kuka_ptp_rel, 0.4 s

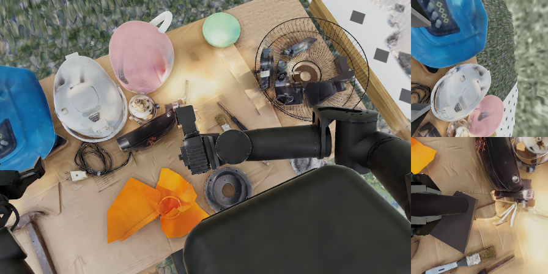R joints -31 -20 76 -92 -111 11 -78, 318 10 77, 18 -2 -98, -14 -99 -1, 33. L joints 8 28 21 -98 4 33 -45, 469 441 208, 76 -29 -58, -37 -93 -2, 107. Camera 162 41 965, 21 -9 -97, -39 -92 0

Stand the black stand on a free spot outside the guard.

R: PTP_REL {A1 -1.58, A2 0.49, A3 3.14, A4 2.47, A5 -0.90, A6 -1.76, A7 2.52}
R: GRIP(0.0)
